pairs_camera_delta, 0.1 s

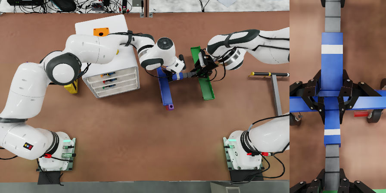R 305 -142 1091, -52 35 78, -11 -93 35, 30. L 156 -121 1091, 20 34 92, 14 92 -37, 39. Camera 1039, -1 -36 -93

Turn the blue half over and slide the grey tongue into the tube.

R: position x=+0 y=+0 z=+0 grip=+40 | L: position x=-1 y=+1 z=+2 rotation rx=+0.0 ry=-0.3 rz=+0.1 grip=-39
